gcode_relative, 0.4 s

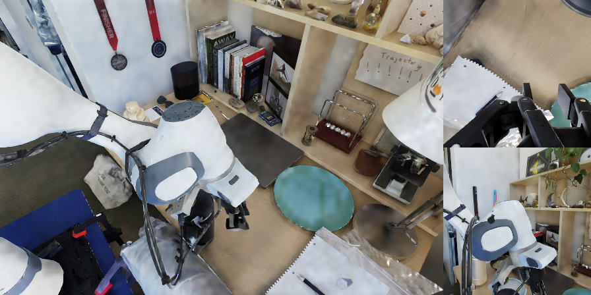R 500 -270 183, 22 -27 -94, 71 70 -4, 34. Camera 273 -454 744, 44 53 -72, 77 -64 0

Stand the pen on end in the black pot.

G91 G1 X15.8 Y-50.0 Z-28.9 A-1.5 B-1.6 C-10.2 S34.0
